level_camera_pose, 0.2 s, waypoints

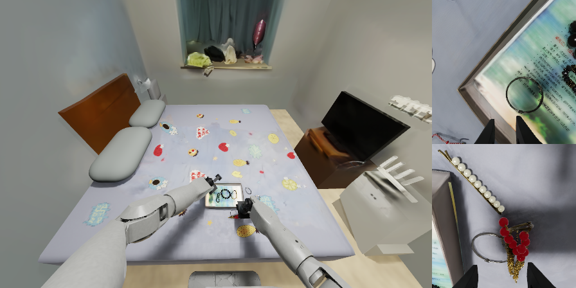R 162 975 312, -20 98 8, 7 10 -99, 37. L -38 946 488, 6 93 37, 67 23 -70, 16. Base. Camera 1041, 0 70 71, 100 0 0
R540744328480598508507510401037 L490736372506593537567523430016 B500500500

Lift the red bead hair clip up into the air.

R539744327480598508508510401038 L490737372506593537567523430017
